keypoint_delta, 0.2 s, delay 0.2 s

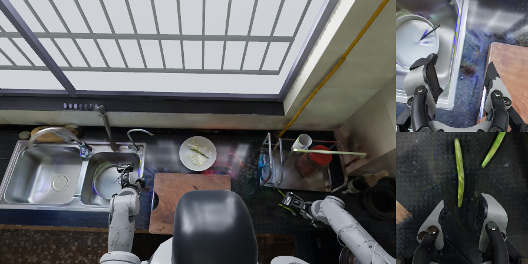R 473 1273 194, -23 96 16, 54 -1 84, 38. L -306 1176 324, -8 76 64, 99 0 12, 59. Camera 1516, -1 90 44, 100 1 0

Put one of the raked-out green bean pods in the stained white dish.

R489522508497500492500501500 L500500500504500500495500499
